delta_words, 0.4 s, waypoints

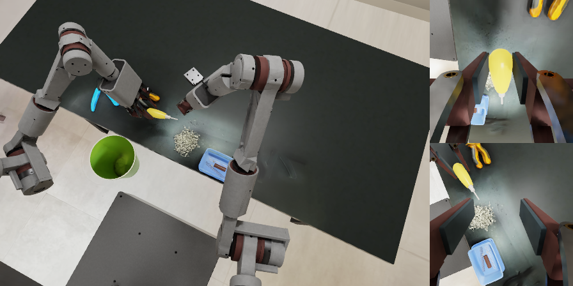R -53 602 290, -29 90 31, 75 1 66, 50. L -194 723 306, 24 97 -8, 28 1 96, 25. Camera 831, 0 96 27, 100 0 0

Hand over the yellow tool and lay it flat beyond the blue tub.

R right 0 open 2 L right 100 up 70 away 15 cw 28 tipright 1 close 25
